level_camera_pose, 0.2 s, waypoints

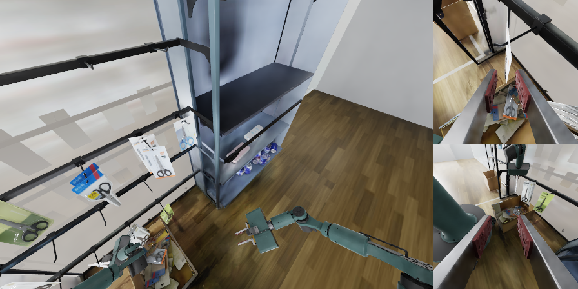R 98 763 140, -85 48 -23, -26 0 97, 30. L -533 937 75, -67 73 -10, -14 0 99, 21. Base. Camera 1383, 0 73 68, 100 0 0
R524691285415548477474500597030 L367734269433573490486500599021 B500500500

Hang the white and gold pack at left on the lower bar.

R524691285415548477474500596030 L368732267432573491486500599022
